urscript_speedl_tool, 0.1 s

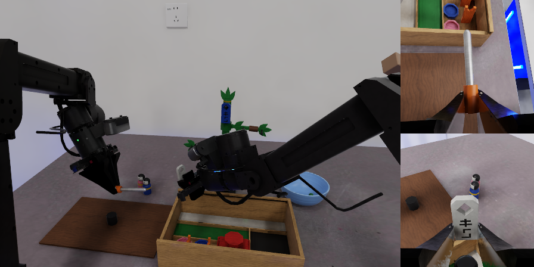R -37 354 567, -69 43 58, 64 0 77, 24. L -188 334 508, 47 84 -27, -16 -22 -96, 13. Camera 478, 0 38 93, 100 0 0

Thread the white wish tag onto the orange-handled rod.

speedl(in_tool([-0.015, -0.175, -0.013, 1.03, 0.12, -0.35]), a=5) # right
rq_move(216) # right
speedl(in_tool([0.000, 0.000, 0.000, 0.00, 0.00, 0.00]), a=5) # left
rq_move(255) # left
